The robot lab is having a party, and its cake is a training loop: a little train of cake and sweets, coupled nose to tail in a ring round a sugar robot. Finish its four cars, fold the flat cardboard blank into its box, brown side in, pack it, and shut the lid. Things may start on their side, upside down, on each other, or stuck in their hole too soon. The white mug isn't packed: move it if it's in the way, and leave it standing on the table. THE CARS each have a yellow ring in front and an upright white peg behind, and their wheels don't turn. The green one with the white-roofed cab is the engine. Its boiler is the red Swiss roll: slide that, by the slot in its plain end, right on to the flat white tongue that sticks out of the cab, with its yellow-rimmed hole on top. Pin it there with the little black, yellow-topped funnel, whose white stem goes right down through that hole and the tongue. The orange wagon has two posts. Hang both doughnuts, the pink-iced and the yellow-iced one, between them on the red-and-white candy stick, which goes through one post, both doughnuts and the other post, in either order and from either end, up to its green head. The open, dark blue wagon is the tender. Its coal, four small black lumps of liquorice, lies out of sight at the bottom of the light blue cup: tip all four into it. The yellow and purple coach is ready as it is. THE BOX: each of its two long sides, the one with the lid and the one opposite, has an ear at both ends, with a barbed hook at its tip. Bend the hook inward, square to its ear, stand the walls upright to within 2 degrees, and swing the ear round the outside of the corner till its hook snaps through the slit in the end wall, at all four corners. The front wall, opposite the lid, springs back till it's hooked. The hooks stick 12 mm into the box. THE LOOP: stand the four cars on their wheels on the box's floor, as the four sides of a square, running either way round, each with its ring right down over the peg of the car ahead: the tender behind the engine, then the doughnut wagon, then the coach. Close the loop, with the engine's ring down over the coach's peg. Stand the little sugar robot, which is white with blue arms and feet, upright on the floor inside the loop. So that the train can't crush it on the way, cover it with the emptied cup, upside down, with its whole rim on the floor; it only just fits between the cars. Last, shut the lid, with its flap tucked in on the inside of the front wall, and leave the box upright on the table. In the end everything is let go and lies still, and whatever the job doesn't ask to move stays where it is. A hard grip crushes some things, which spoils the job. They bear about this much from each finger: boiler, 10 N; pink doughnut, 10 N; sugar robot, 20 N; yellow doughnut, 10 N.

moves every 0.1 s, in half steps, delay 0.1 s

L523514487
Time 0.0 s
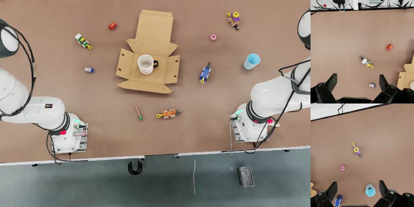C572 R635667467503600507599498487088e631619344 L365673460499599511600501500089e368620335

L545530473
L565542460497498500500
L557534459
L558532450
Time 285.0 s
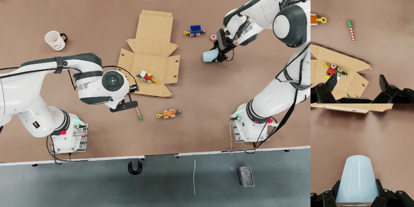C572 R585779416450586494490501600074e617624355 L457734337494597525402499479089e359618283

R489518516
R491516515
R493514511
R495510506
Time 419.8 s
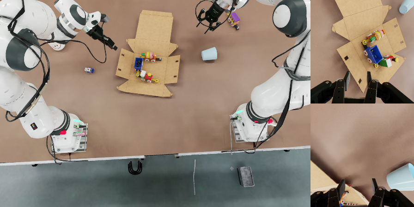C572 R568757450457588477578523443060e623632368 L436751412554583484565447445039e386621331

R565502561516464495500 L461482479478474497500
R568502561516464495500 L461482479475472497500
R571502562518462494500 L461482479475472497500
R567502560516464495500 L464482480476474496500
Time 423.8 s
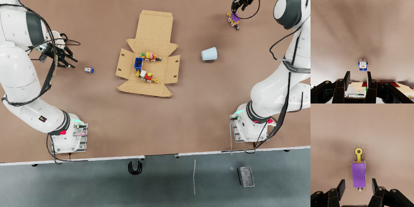C572 R631761489500600500593500537060e633642380 L374770397568571480527501596039e379630351

R499498496 L503518518501494492500
R499498496 L503512518501494492500
R499498496 L506508518504496492500
R499498496 L508504519504496492500
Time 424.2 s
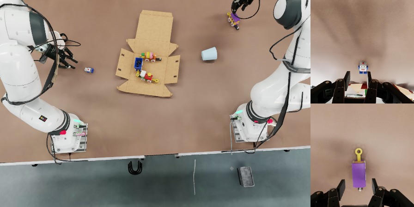C572 R631761489500600500593500537060e633642380 L373772397568571480525503597039e380632354

R499498496 L509500518505496491500
R499498496 L509498518505496491500
R499498496 L509498518505496491500
R499498496 L505500514505498494500
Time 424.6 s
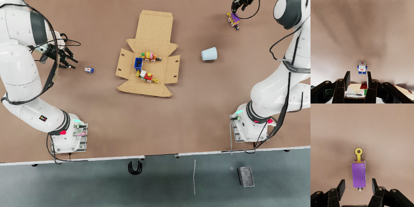C572 R631761489500600500593500537060e633642380 L373773398569570481524502597039e380633354

R499498496 L502502509504500495500
R500498497 L501502504
hold
hold
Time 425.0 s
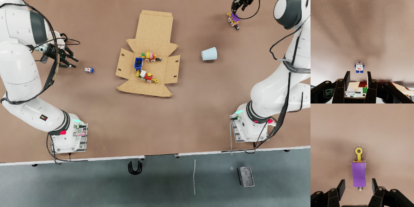C572 R631761488500600500593500537060e633642380 L374773399571569483524500597039e379634355

hold
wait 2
R500526500 L515516493500498500500
R500548500500498500500 L527530489
R498562501 L533540484500496500500
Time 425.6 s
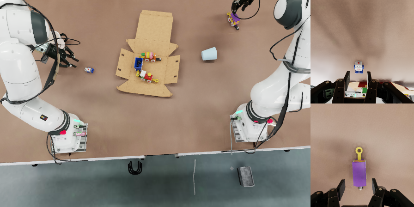C572 R631761488500600499593500537060e633642380 L374773400571568483524499597039e379634356

R499568508 L532544480
R500564513 L527542479
R501558517 L521534481
R501544517 L515524486
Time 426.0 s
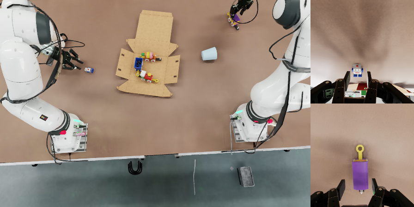C572 R631769486500600499593500537060e633644382 L380778398573567484522499597039e381637358

R502538519 L512520486
R502534519 L510518487
R502534519 L512518486
R502530519 L509514488
